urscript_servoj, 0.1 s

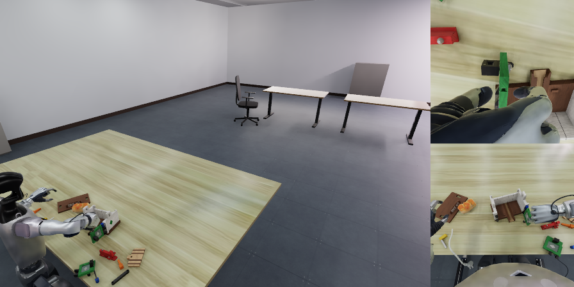R joints -78 -76 99 -7 -73 -30 -42, 247 -121 122, 25 7 -97, -21 98 1, 24, tips -4 77 134, -2 115 132, -11 81 87, -26 81 86, -39 85 77. L joints 52 85 2 -41 6 26 62, 240 250 214, 76 -24 -60, 64 16 75, 42, tips 0 70 136, -1 127 135, 12 82 88, 27 82 88, 40 85 79. Camera -206 -1270 1109, 76 50 -41, 55 -84 0
servoj([-1.3562, -1.3328, 1.7262, -0.1279, -1.2706, -0.5175, -0.7278]) # right
rq_move(189) # right
set_thumb([-0.004, 0.077, 0.134]) # right
set_index([-0.002, 0.115, 0.132]) # right
set_middle([-0.011, 0.081, 0.087]) # right
set_ring([-0.026, 0.081, 0.086]) # right
set_little([-0.039, 0.085, 0.077]) # right
servoj([0.9036, 1.4895, 0.0323, -0.7152, 0.1046, 0.4503, 1.0877]) # left
rq_move(136) # left
set_thumb([0.000, 0.070, 0.136]) # left
set_index([-0.001, 0.127, 0.135]) # left
set_middle([0.012, 0.082, 0.088]) # left
set_ring([0.027, 0.082, 0.088]) # left
set_little([0.040, 0.085, 0.079]) # left

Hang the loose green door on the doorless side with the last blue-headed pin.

servoj([-1.3562, -1.3328, 1.7256, -0.1291, -1.2695, -0.5190, -0.7264]) # right
rq_move(177) # right
set_thumb([-0.004, 0.078, 0.133]) # right
set_index([-0.002, 0.114, 0.132]) # right
set_middle([-0.011, 0.081, 0.086]) # right
rq_move(126) # left
set_thumb([0.000, 0.071, 0.135]) # left
set_index([0.000, 0.126, 0.135]) # left
set_little([0.040, 0.086, 0.079]) # left
